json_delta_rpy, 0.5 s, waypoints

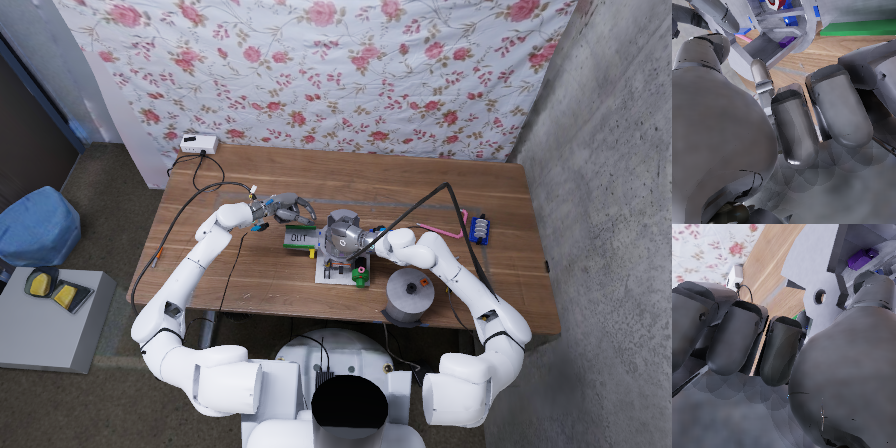R 536 4 176, 87 1 -50, 0 -100 -3, 53, tips -65 -133 230, -62 -197 232, -21 -142 134, -1 -145 130, 17 -145 120. L 546 107 201, -40 -73 -55, 87 -12 -47, 23, tips -75 150 215, -75 183 215, -35 150 115, -15 151 116, 7 157 113. Camera -93 26 1264, 51 0 -86, 5 -100 2

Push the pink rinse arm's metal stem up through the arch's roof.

{"right": {"position": {"x": -11.5, "y": -0.4, "z": 49.9}, "rotation": {"roll": 0.0, "pitch": -0.5, "yaw": 0.0}, "grip": 0.60, "index": {"index_x": 0.3, "index_y": 0.9, "index_z": 0.0}, "middle": {"middle_x": 0.0, "middle_y": 0.0, "middle_z": 0.1}, "ring": {"ring_x": 0.0, "ring_y": -0.1, "ring_z": -0.1}}, "left": {"position": {"x": -26.3, "y": 60.0, "z": -19.2}, "rotation": {"roll": 4.5, "pitch": -1.9, "yaw": 10.2}, "grip": 0.26, "thumb": {"thumb_x": 0.1, "thumb_y": 0.8, "thumb_z": -0.3}, "index": {"index_x": 0.2, "index_y": -0.6, "index_z": -0.1}}}
